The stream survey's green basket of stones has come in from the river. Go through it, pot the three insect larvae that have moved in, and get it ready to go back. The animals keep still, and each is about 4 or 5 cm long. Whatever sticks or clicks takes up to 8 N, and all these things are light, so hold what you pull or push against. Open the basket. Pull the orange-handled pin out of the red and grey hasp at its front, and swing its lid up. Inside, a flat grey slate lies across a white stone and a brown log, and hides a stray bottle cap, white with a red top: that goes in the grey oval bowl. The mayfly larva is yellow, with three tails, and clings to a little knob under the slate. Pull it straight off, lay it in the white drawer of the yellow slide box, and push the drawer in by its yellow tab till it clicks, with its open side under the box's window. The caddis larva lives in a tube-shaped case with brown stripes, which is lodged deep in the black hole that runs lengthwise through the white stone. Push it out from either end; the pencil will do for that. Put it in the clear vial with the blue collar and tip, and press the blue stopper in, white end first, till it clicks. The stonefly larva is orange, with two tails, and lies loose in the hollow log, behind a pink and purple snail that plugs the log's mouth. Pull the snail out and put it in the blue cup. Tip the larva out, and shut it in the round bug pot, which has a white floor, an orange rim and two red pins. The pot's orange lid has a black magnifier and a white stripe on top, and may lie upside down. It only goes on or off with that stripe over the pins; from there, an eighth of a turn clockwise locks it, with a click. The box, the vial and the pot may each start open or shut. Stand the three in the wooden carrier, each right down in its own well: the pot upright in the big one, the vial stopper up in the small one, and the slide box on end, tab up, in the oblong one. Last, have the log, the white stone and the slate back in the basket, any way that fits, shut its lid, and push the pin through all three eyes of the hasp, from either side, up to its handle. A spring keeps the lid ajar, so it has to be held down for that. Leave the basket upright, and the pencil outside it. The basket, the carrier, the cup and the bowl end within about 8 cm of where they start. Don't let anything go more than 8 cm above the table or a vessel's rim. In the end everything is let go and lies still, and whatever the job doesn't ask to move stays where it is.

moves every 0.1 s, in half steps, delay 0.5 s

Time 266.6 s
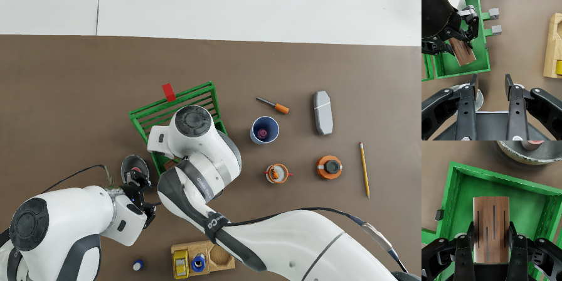C580 R482713267484598485441503581045e569609193 L469684243534594508523500403041e399579138

R490504503498498513490
R490504503498498513490
R490504503498498513490
R490504503498498513490
R492502502499498510490
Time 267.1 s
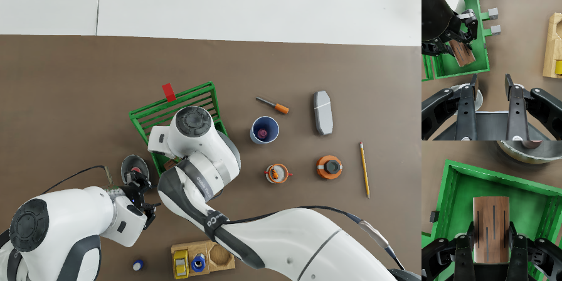C580 R481715268484597485441503581045e569610193 L469684243534594508522500403041e399579138

R496500500500500507490
hold
R498498497
R498498497
R500498496
R500498496
R501498495
